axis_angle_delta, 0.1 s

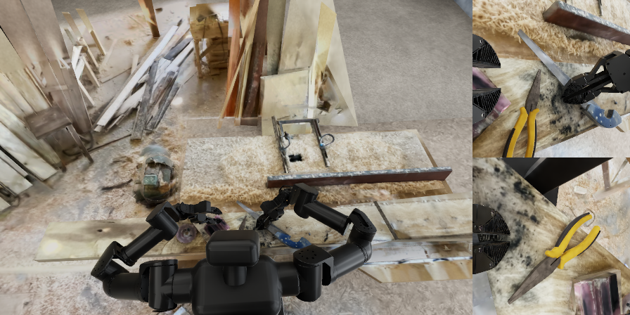R 309 -127 19, -31 54 -79, 87 50 0, 7. L 347 72 91, 12 -67 -73, -99 1 -16, 25. Camera -144 -16 1317, 56 -1 -83, -6 -100 -3

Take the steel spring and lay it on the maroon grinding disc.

right gripper: 0.0
left position: 0.1 -0.9 -0.2; rotation: -0.95 -0.31 0.02 1.1; gripper: 2.6
